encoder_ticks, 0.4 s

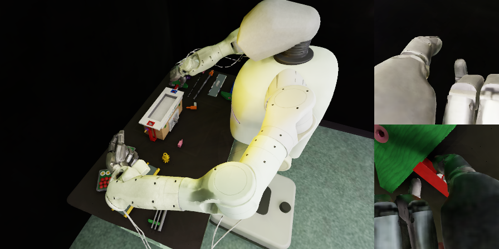R joints 75 -37 -8 60 -117 17 -15, 578 -299 17, 5 -26 -96, -100 1 -5, 29, tips -32 -77 200, -28 -111 199, -15 -76 100, 4 -80 92, 22 -87 79. L joints 73 -70 7 63 24 45 -23, 522 361 299, 20 -91 37, 58 -20 -79, 32, tips -35 84 195, -33 123 194, -12 79 98, 5 80 91, 24 86 80. Camera 148 690 863, 22 -61 -76, -94 -34 0
2896,1631,1960,2733,715,2239,1878,29,-32,-77,200,-28,-111,199,-15,-76,100,4,-80,92,22,-87,79,2878,1251,2123,2768,2317,2555,1782,32,-35,84,195,-33,123,194,-12,79,98,5,80,91,24,86,80

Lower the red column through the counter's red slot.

2891,1639,1959,2720,714,2232,1879,20,-31,-80,199,-28,-110,198,-15,-76,100,4,-80,92,22,-87,79,2878,1251,2123,2768,2317,2555,1782,33,-35,84,195,-33,123,194,-12,79,98,5,80,91,24,86,80
